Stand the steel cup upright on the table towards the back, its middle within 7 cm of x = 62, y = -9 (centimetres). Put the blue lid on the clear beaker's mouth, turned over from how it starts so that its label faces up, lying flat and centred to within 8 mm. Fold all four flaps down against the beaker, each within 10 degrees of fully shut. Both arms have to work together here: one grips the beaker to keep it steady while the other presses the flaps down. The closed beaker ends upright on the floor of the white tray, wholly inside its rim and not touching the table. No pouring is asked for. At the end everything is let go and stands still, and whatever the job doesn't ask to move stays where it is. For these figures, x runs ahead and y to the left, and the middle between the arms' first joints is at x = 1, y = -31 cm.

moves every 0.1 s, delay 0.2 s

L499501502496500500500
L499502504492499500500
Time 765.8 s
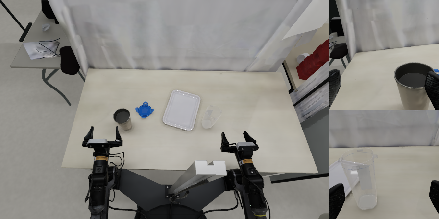C563 R583695321494524597600503506100 L432686324490514599598520507099

L497505510481498499500
L496507515473498498500
L499509520467499496500
L502510522465499494500
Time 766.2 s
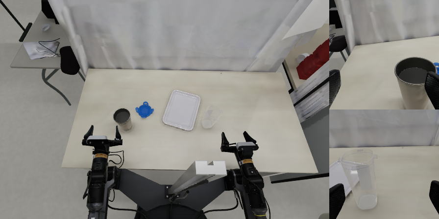C563 R583695321494524597600503506100 L431687326489526596598521506099

L514509525464502491500
L525508526464504488500
L532513526465504487500
L533520524466504487500
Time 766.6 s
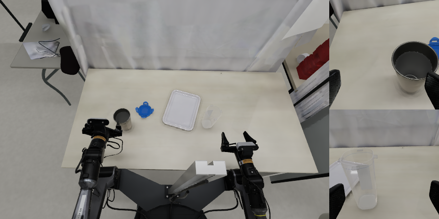C563 R583695321494524597600503506100 L433689333491561579599517498099

L525525518473503491500
L517525512480502494500
L510518505488501497500
L506509502494501499500
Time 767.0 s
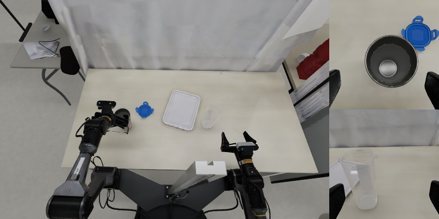C563 R583695321494524597600503506100 L441695341502585553600503491099

L504503501
L503501500
L502501500
L502502500
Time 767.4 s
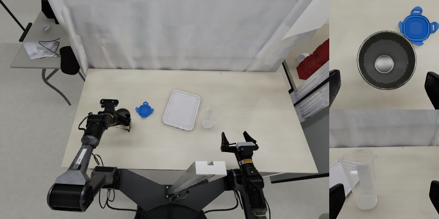C563 R583695321494524597600503506100 L442698342504588548599501490099

L502502500
hold
hold
hold
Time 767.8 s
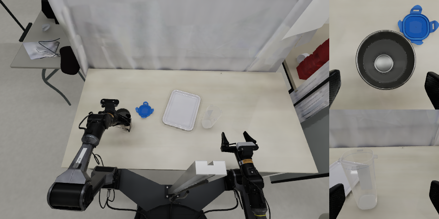C563 R583695321494524597600503506100 L443698342504588547599501489099

hold
L501503503
L502505505
L503512510
L503517515
L502521518
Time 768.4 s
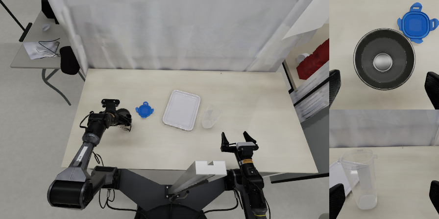C563 R583695321494524597600503506100 L443700342504589545599501489099

L501525516
L501526514
L501525513
L501519511
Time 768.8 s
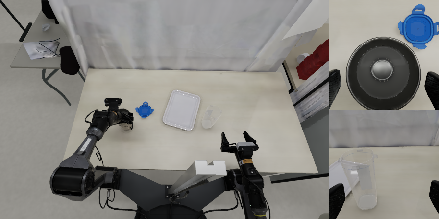C563 R583695321494524597600503506100 L444707347504589545599501490099

L501514508
L501508504
L500504502
L500502500
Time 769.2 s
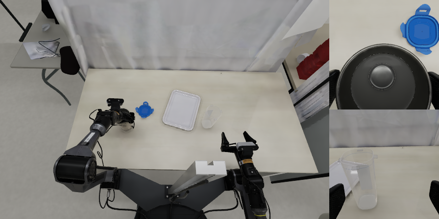C563 R583695321494524597600503506100 L445712351504589545600500490099

L500502500
L500502500
hold
hold
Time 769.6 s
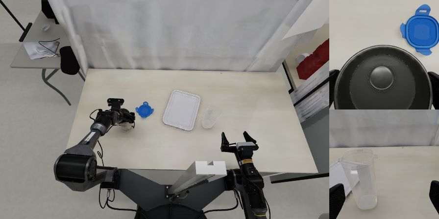C563 R583695321494524597600503506100 L445713351504589546600500490099

hold
hold
hold
hold
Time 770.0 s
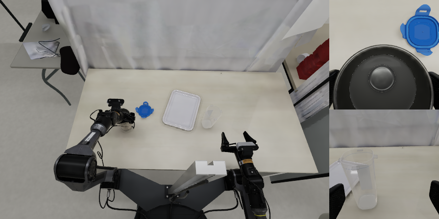C563 R583695321494524597600503506100 L445713351504589546599501490099

L500500500500499499470
L500500500500499499470
L500500500500500500483
L499500500500500500487
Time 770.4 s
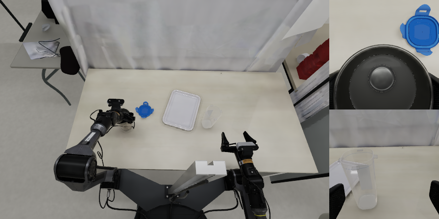C563 R583695321494524597600503506100 L445713351504589546599500490085

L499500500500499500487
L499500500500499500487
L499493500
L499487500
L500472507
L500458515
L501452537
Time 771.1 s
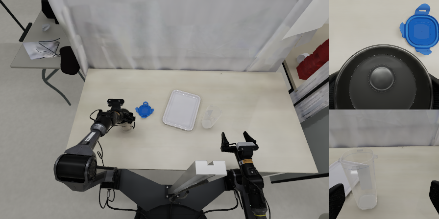C563 R583695321494524597600503506100 L445713350505589545600500490083

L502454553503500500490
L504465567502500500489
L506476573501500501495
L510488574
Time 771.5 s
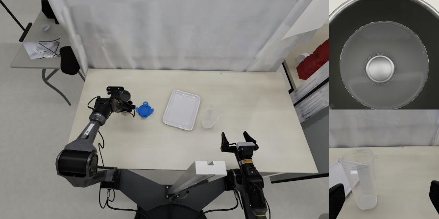C563 R583695321494524597600503506100 L447700363505588546599499490073

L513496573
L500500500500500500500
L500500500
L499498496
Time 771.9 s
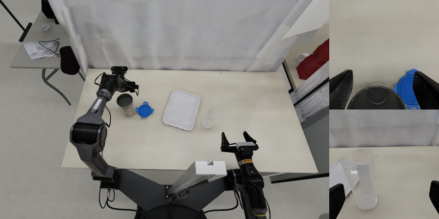C563 R583695321494524597600503506100 L449697387505588547600499490070

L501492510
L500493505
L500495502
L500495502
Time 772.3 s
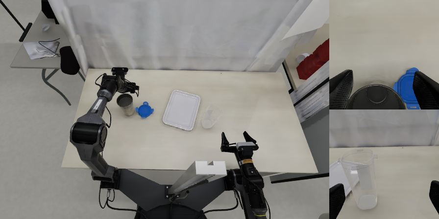C563 R583695321494524597600503506100 L450697386505588547600499490070

L497489498501500500529
L495485493502500500529
L490482475502500501516
L487479460
